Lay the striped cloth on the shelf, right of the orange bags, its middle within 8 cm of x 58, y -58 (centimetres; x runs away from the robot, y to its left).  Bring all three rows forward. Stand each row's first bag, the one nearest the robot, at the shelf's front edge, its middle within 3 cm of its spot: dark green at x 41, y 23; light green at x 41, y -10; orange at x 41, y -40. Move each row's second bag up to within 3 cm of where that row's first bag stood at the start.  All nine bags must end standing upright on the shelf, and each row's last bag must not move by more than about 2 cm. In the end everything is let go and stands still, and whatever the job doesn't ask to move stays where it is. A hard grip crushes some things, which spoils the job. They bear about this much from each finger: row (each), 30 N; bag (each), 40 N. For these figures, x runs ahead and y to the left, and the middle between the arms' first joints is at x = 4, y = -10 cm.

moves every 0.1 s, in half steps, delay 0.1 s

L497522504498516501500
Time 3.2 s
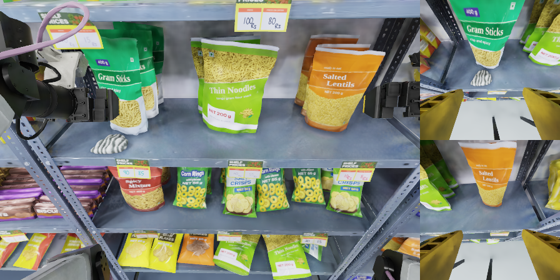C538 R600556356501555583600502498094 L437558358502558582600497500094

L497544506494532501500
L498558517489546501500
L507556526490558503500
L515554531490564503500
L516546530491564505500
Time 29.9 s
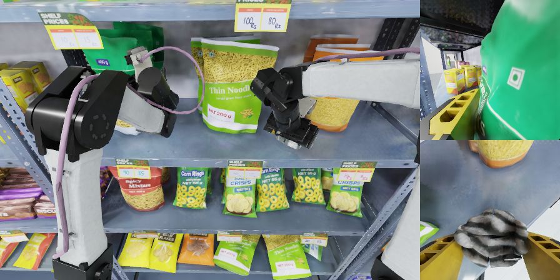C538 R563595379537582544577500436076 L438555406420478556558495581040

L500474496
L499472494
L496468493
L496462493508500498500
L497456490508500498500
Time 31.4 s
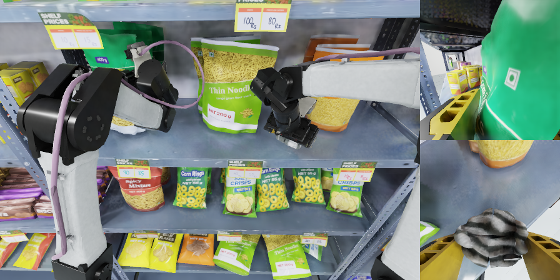C538 R563595380537582544577500436076 L437552406419481555557500582040

L503482501511504499500
L505492504505504502500
L505498504
L505500504
L506502506
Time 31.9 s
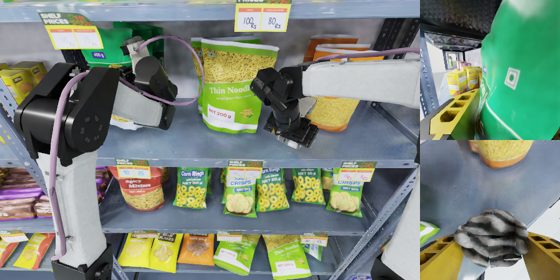C538 R563595380537582544577500436076 L437549405419479554557494582040

L504504507
L503504505
L502506504498502501504
L502506504
L501506502
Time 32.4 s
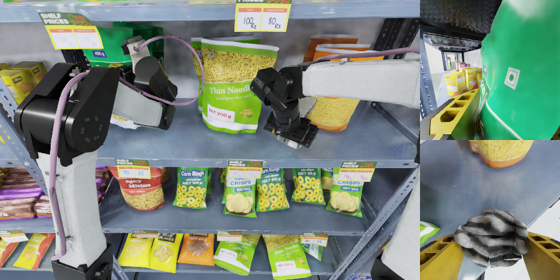C538 R563595380537582544577500436076 L438549405420478556558494581039

L501508502
L501508502
L499508503
L499506503
L501506502
L501506502
L500506500
L498504501
R520502498500496500500 L498510471498502501500
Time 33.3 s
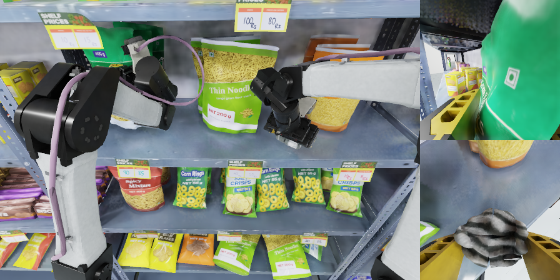C538 R563595380537582544577500436076 L438549405420478556558495581039

R540504499500494500500 L495512441498506501500
R543504495500492500500 L492510436
R552496495501490502500 L489490422507506496500
R548488496505486504500 L491480416513508495500
R538488500506486503500 L495488428511508496500
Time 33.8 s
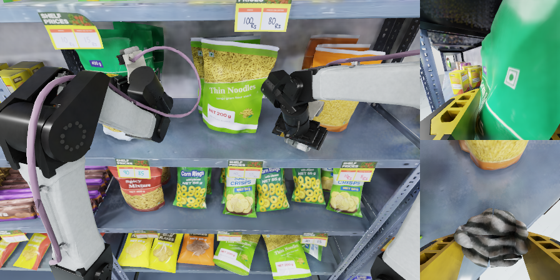C538 R572597379538582543578497438076 L436553395422480560561500579039

R543490499505484504500 L493490438511506496500
R546492500505482504500 L495490446510508497500
R557496501505482504500 L495494446508508498500
R562494500506480503500 L495490448507506496500
R564492504506478503500 L496488459507506496500
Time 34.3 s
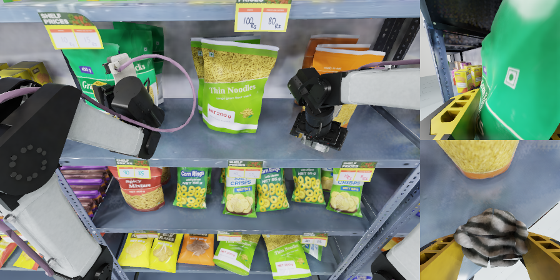C538 R584597378535582544581497442076 L434553383425479562564497577039

R566492505506474503500 L498496467504506498500
R570492507507472505500 L505508477
R571492509509470504500 L513516482
R570492512509468504500 L516518484
R542490514508472502500 L512512484
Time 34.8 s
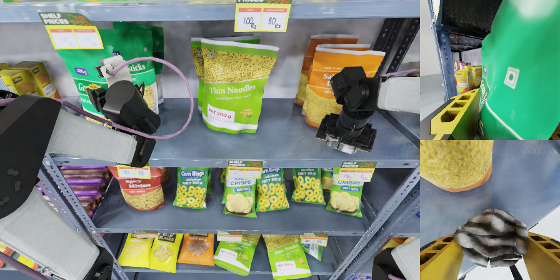C538 R603598377530583546585497448076 L436553380427479565567496574039

R540490519510470501500 L507512483
R547490520510470501500 L504514482504494498500
R564492522511470503500 L505520479502494499500
R549492519510476501500 L502520483499492498500
R541494533510472501500 L496518484498492496500
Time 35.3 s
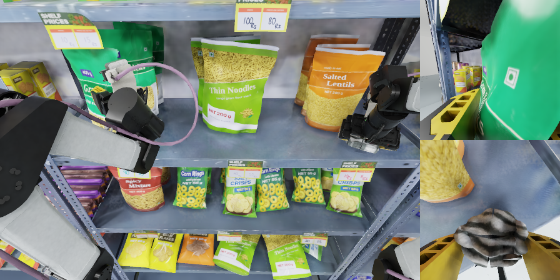C538 R617597377526584549589498455076 L438554378429477566569496572039

R542494548510468501500 L493512488500492496500
R559490559511468503500 L492512489498492496500
R548484551512476500500 L492512489498492496500
R539480559513474500500 L492512490498492496537
R535482568513470500500 L493512492499494498537
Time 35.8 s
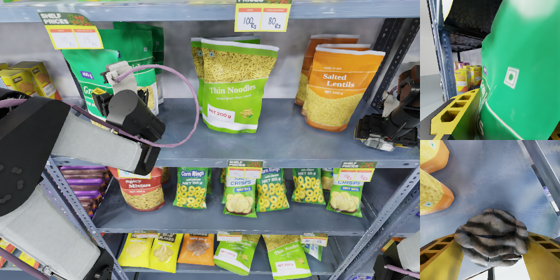C538 R628599383520584550594498465076 L438554377428477565568494573053

R544484581513470502500 L495514496496494500522
R535488560510476501500 L496522500489494501500
R526490561508476502500 L497526504488496502500
R518490566506474503500 L498526505488496502500
R527488583506474503500 L500520504489498501500
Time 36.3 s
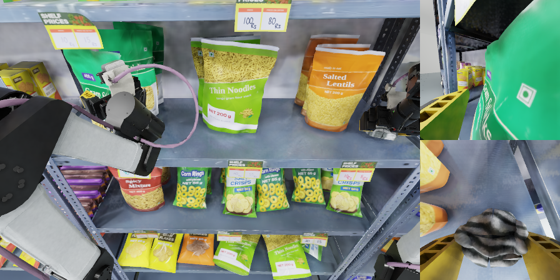C538 R637598396514583554597499477076 L437554376426476563566491574075

R520494557506480503500 L500514504492500502500
R512498555503480505500 L502508504
R503498560501480506500 L501504502
R505492572503480505500
R499506560503484505500
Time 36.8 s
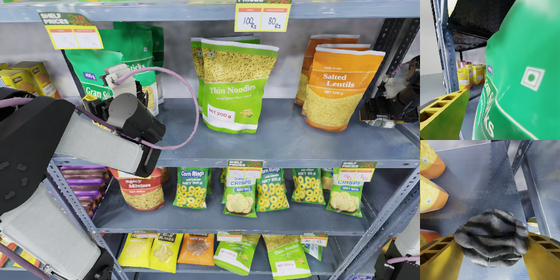C538 R643597411510582556599498485076 L437556376426478564566495575075

R489520542501486506500
R488528536501488506500
R485532540503490505500 L500496500
R485530540505490504500 L500496500
R484524538506492506500 L500496500
